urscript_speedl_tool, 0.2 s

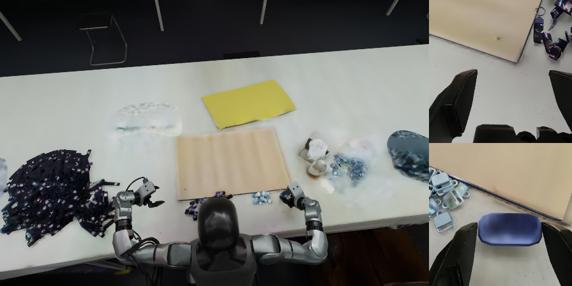R 339 1058 378, -35 73 59, 87 1 49, 54. L -245 981 348, 69 64 34, 45 0 -89, 65. Camera 1099, 0 84 53, 100 0 0

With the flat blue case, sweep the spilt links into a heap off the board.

speedl(in_tool([-0.046, 0.002, 0.045, 0.02, -0.01, 0.01]), a=5) # right
rq_move(116) # right
speedl(in_tool([0.000, 0.000, 0.000, 0.00, 0.00, 0.00]), a=5) # left
rq_move(49) # left
